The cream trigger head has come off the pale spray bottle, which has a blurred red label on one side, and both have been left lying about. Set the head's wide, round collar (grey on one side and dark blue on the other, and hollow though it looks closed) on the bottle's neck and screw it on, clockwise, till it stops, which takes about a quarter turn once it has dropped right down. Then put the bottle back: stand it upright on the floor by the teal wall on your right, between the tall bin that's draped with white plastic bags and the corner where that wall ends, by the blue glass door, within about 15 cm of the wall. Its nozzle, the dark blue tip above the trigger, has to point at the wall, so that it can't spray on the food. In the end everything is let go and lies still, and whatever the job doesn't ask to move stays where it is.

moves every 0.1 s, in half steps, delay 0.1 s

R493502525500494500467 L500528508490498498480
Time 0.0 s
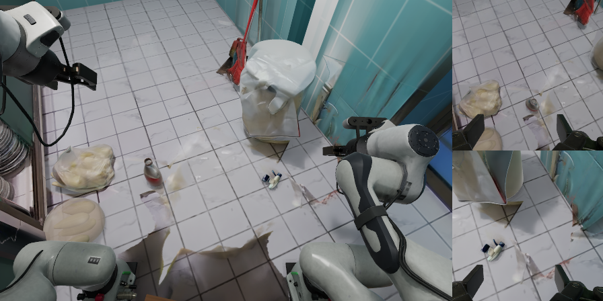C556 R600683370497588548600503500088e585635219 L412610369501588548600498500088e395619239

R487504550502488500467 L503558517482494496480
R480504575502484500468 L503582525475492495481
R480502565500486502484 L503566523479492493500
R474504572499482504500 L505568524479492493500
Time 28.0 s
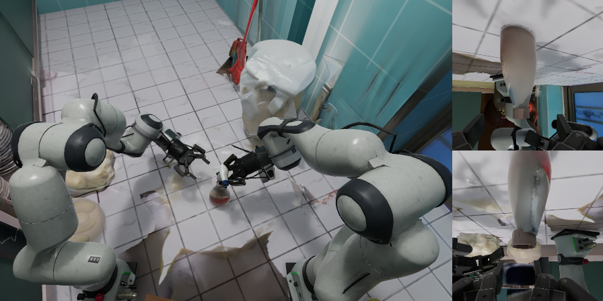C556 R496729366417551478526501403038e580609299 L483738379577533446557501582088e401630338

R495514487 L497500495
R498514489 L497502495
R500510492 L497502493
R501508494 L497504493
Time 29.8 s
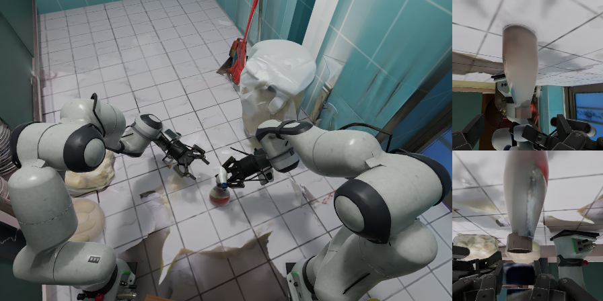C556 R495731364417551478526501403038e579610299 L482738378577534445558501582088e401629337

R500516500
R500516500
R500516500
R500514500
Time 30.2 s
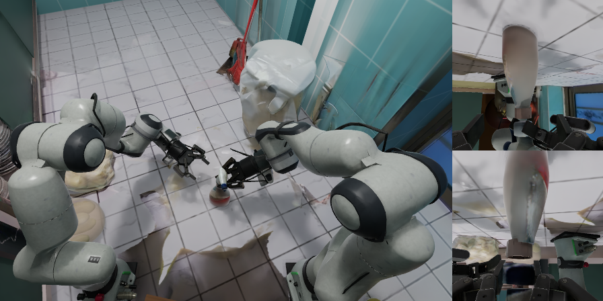C556 R496733364417551478526501403038e578610300 L482738378577534445558501582088e401629337

R500514500
R498514500
R498516500
R498518500
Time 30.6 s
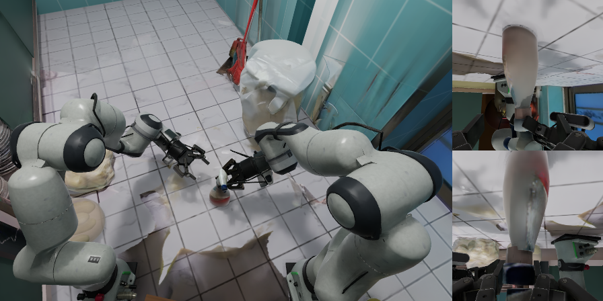C556 R496735364417552479525501403038e577611302 L482738378577534446558501582088e401629337

R498520500
R498514502
R498506502
R496500501
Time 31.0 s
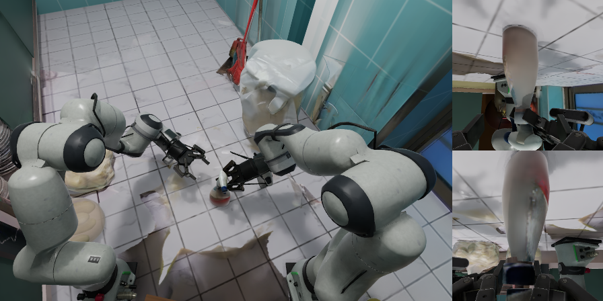C556 R496738364417552479525501403038e575611303 L482738378577534446558501582088e401629337

R496496501
R495496503
R495496503
R497496503
R497498503
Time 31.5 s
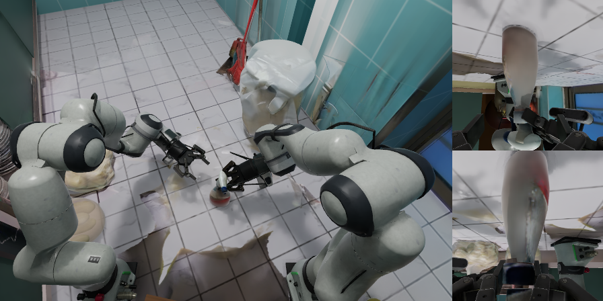C556 R496738364417552479526501403038e574611303 L482738378577534446558501582088e401629337

R499498504
R501500504
R503498503
R503500503
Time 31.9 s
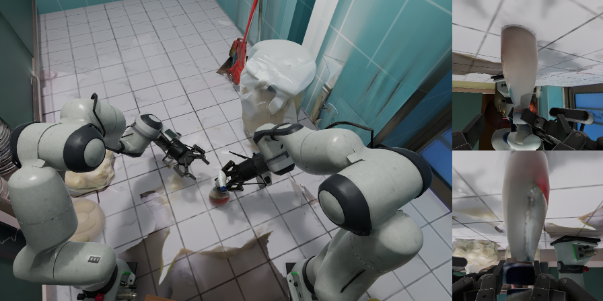C556 R495738364417551478526501404038e574612304 L482738378577534446558501582088e401629337

R504500501
R504498501
R504498501
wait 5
R500500498500498498515
